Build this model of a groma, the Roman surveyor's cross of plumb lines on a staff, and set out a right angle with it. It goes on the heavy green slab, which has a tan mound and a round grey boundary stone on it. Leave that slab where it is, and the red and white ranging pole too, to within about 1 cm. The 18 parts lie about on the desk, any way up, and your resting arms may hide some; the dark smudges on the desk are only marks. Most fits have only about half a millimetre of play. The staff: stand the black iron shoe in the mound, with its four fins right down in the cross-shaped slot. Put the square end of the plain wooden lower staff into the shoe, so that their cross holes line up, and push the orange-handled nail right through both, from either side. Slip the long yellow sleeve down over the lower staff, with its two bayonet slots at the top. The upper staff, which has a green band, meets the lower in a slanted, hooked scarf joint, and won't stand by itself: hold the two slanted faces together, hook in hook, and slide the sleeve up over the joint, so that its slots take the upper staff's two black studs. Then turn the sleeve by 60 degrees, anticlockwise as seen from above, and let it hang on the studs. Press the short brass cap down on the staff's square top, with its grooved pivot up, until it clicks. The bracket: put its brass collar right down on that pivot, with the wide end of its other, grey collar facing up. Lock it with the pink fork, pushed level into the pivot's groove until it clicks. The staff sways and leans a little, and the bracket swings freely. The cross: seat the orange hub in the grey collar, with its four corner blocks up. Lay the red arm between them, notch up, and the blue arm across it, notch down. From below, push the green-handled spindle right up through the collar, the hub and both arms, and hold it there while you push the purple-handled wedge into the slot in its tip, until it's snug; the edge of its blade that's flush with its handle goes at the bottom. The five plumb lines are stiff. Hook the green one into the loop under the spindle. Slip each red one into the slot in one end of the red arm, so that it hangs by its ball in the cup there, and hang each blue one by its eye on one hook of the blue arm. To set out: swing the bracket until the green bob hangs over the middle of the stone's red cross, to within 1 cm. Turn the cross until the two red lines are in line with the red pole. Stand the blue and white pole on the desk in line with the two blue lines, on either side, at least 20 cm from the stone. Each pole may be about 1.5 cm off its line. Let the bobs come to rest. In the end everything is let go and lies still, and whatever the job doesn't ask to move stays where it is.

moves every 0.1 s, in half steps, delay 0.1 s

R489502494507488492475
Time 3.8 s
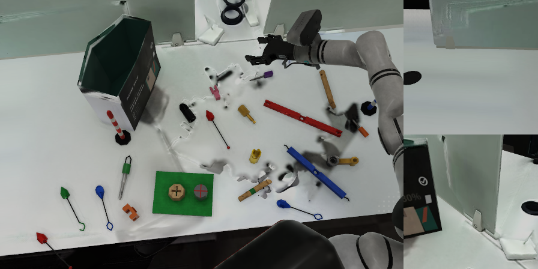C570 R538719393431559542552501585064e596656308 L368713277480557580598503522065e435657197

R478506490516476485476
R471506487519472484485
R473506487517472483500
R472506485517472483500
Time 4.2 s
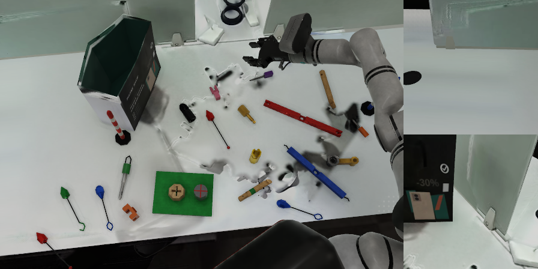C570 R534720391431562538537485592041e594655309 L368713277480557580598503522065e435657197

R473504487517472483500
R473506487519472484500
R473504487519472484500
R473506486517472483500
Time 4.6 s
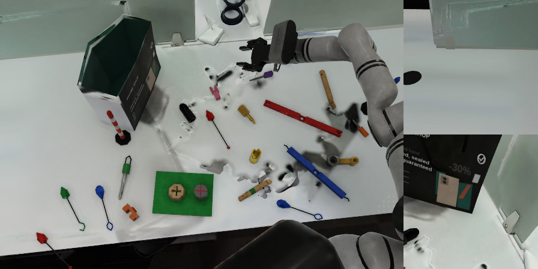C570 R529722389432566532515469594040e591654312 L368713277480557580598503522065e435657197

R469504486517472483500
R469506486517472483500
R469506486520470482500
R469506486519472484500
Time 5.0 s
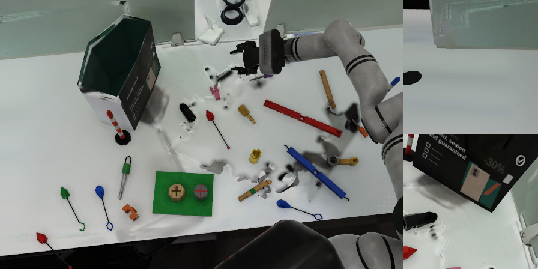C570 R523723386435571527490456589040e587653313 L368713277480557580598503522065e435657197

R471506487519472484500
R471506487520472482500
R471506487519472484500
R471506487519472484500
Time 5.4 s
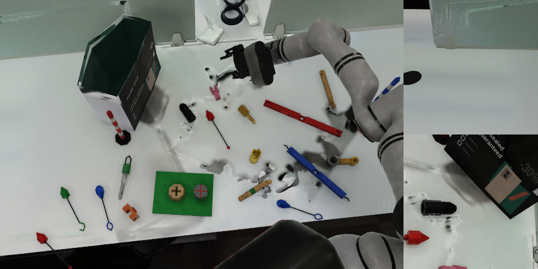C570 R518725383439575525466447578040e584652314 L368713277480557580598503522065e435657197

R471506487517472483500
R469504486519470484500
R471506487519472484500
R471508487520472482500
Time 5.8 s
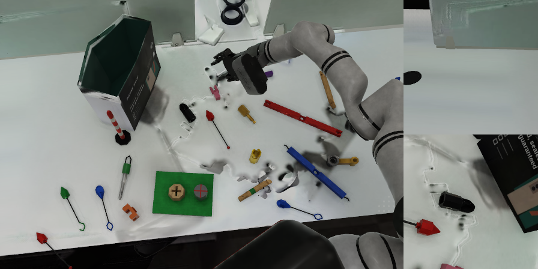C570 R513726381444580523444443561040e581651315 L368713277480557580598503522065e435657197

R469504486520472482500
R469504486519470484500
R471506487519470484500
R471506487517472483500
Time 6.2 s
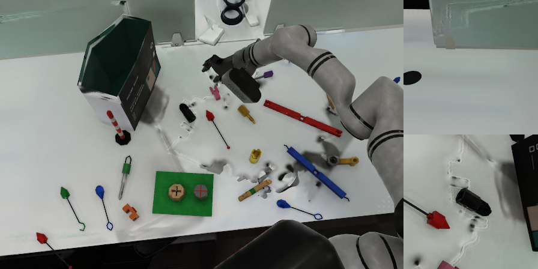C570 R508728378450583523426445539040e577651315 L368713277480557580598503522065e435657197

R469506486519472484500
R468504488519472484500
R471506487520470482500
R469504486519472484500
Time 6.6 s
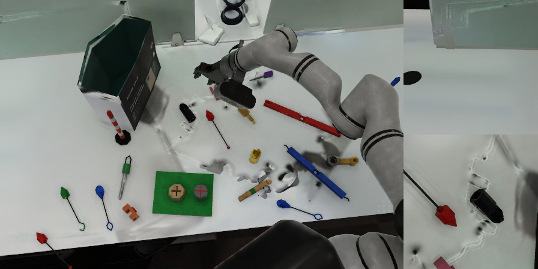C570 R503729376455586525415451518040e573650315 L368713277480557580598503522065e435657197

R469506486519472484500
R469506486519470484500
R469504486519470484500
R469504486519472484500
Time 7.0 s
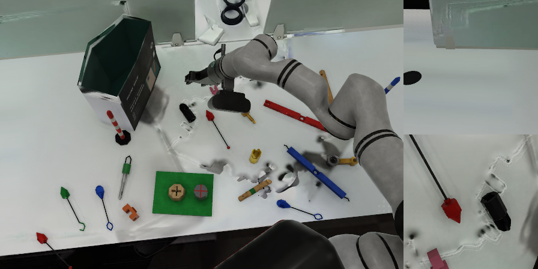C570 R497731373462588529408463490040e567650315 L368713277480557580598503522065e435657197

R467504485519472484500
R468506483519470484500
R469506486520470482500
R471504487517474483500
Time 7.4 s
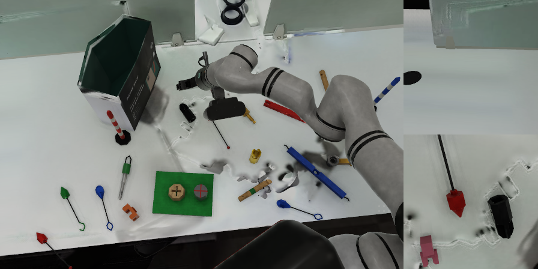C570 R492732371467588534408479466040e562649314 L368713277480557580598503522065e435657197

R475502488513478488500
R480504490510482491500
R489504494507490494500
R489502494507490494500
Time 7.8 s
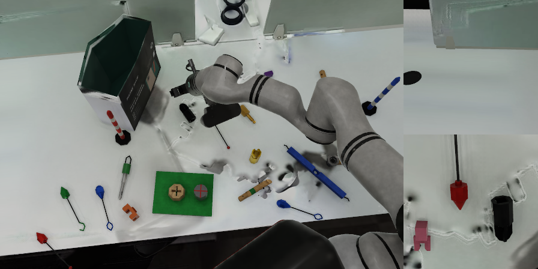C570 R488733369470588537413490452040e557649312 L368713277480557580598503522065e435657197

R488502493509488493500
R484502492509486493500
R482504491509484493500
R487502495506490496500
